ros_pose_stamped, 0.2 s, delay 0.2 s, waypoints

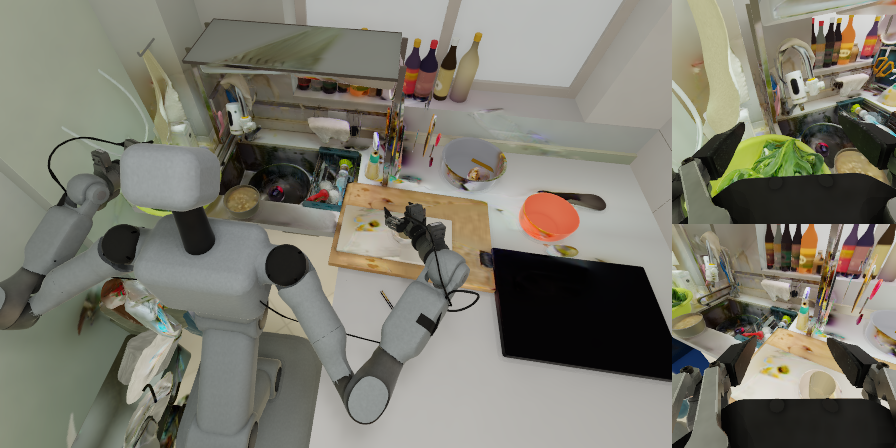R 300 -480 488, 86 38 -34, 41 -91 0, 82. L 417 324 523, 93 -26 -26, -27 -96 -1, 100. Camera -383 -387 1336, 57 8 -82, 15 -99 0
right_pose: {position: {x: 0.3003, y: -0.4797, z: 0.4877}, orientation: {x: -0.801, y: -0.173, z: -0.561, w: 0.118}}
right_gripper: {position: 0.0823}
left_pose: {position: {x: 0.4167, y: 0.3244, z: 0.5231}, orientation: {x: 0.787, y: -0.112, z: 0.602, w: 0.078}}
left_gripper: {position: 0.1004}

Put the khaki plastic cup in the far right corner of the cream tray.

right_pose: {position: {x: 0.3107, y: -0.5490, z: 0.3977}, orientation: {x: -0.860, y: -0.213, z: -0.449, w: 0.113}}
right_gripper: {position: 0.0819}
